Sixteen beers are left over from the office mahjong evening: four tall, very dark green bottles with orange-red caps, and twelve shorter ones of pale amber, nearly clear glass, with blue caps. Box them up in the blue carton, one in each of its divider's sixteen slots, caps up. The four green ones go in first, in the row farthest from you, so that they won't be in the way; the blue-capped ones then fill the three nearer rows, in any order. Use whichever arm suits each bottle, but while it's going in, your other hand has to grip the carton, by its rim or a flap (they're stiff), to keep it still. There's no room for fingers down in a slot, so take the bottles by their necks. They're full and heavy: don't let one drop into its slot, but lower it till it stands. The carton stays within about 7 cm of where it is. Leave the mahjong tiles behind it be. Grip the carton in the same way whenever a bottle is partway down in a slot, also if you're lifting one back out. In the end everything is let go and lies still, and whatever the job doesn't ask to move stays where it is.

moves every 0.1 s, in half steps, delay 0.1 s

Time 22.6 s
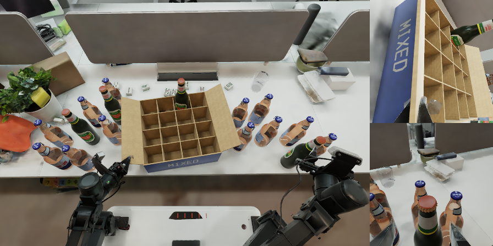C561 R614650309543525587590498456055 L443687314542535584556417506004

R499516498496500508500
R499512498496500505500
R499508498
hold
hold
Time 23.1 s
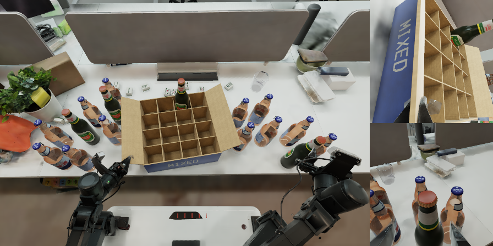C561 R614652308543528586589500455055 L443687314542535584556417506004

hold
hold
R503504508
R507510514
R517520529
R525526541
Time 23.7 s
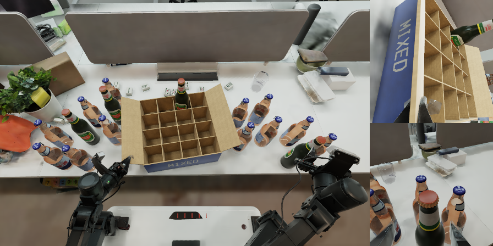C561 R614654310542528586590500457055 L443687314542535584556417506004

R530528548
R531524549503504498500
R530522548505504497500
R527520544505504497500
R520512533505504497495
